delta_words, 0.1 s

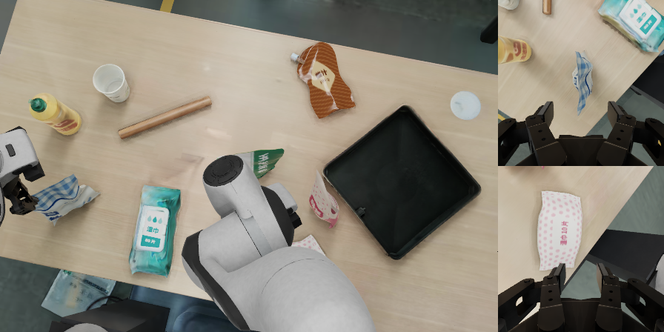R 47 1117 13, 27 87 -42, 46 -50 -73, 38. L -435 1024 157, 0 100 0, 45 0 -89, 66. Camera 1300, 0 98 19, 100 0 0

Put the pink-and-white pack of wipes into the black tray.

R left 30 down 50 away 6 tipnear 4 ccw 7 tipright 3 close 1 L right 3 down 2 near 1 tipaway 0 close 1
